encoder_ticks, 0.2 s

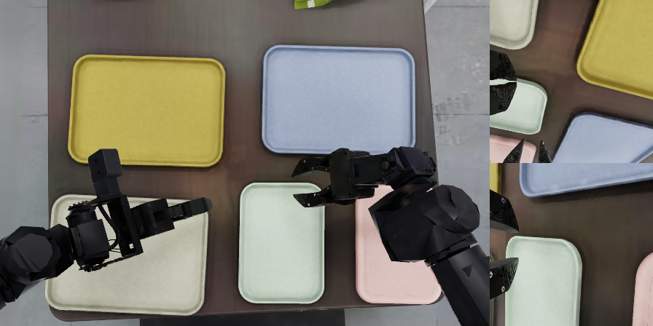R joints -10 -27 29 -83 -158 -9 -67, 351 -117 -95, -5 55 -83, -100 -4 4, 32. L joints -29 49 -74 -91 122 21 14, 321 55 -84, 17 -64 -74, 20 -72 67, 3. Camera 300 -8 851, 10 -1 -99, -4 -100 1
1938,1740,2379,1103,251,1946,1290,32,1713,2600,1201,1016,3436,2285,2209,3

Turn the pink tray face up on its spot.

2071,1623,2335,979,323,2078,1400,34,1723,2585,1199,988,3435,2255,2241,3
